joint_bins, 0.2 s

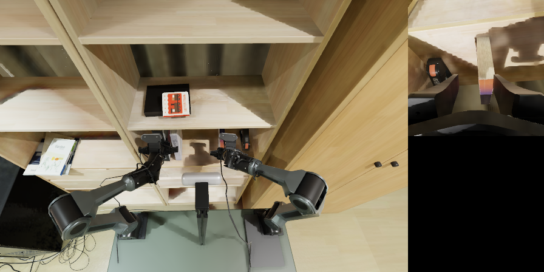R joints 49 84 -50 -40 46 80, 284 -129 124, 58 -5 -82, 11 99 3, 49. L joints -46 72 -37 80 41 -103, 315 175 188, 88 2 -47, -1 100 2, 42. Camera -155 0 917, 56 -2 -83, -3 -100 1

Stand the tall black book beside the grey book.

128 128 128 128 128 128 144 128 131 132 136 128 116 86
